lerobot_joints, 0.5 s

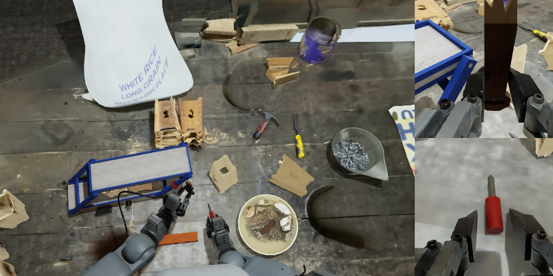R joints -52 65 -46 73 51 8 38, 392 -54 15, 73 17 -66, 23 -97 0, 34. L joints 64 -48 17 -104 -32 1 -10, 451 33 261, 77 -54 -34, -57 -82 3, 22. Camera 68 -4 1494, 43 -3 -90, -5 -100 1
{"right_j1.pos": -52.3, "right_j2.pos": 64.6, "right_j3.pos": -45.6, "right_j4.pos": 73.0, "right_j5.pos": 50.7, "right_j6.pos": 8.2, "right_j7.pos": 37.7, "right_grip.pos": 34, "left_j1.pos": 63.5, "left_j2.pos": -47.8, "left_j3.pos": 17.4, "left_j4.pos": -103.6, "left_j5.pos": -32.4, "left_j6.pos": 0.9, "left_j7.pos": -10.4, "left_grip.pos": 21}

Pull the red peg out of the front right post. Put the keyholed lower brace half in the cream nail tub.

{"right_j1.pos": -53.1, "right_j2.pos": 61.4, "right_j3.pos": -45.7, "right_j4.pos": 79.8, "right_j5.pos": 50.4, "right_j6.pos": 6.4, "right_j7.pos": 40.7, "right_grip.pos": 34, "left_j1.pos": 63.5, "left_j2.pos": -47.8, "left_j3.pos": 17.4, "left_j4.pos": -103.6, "left_j5.pos": -32.4, "left_j6.pos": 0.9, "left_j7.pos": -10.4, "left_grip.pos": 5}
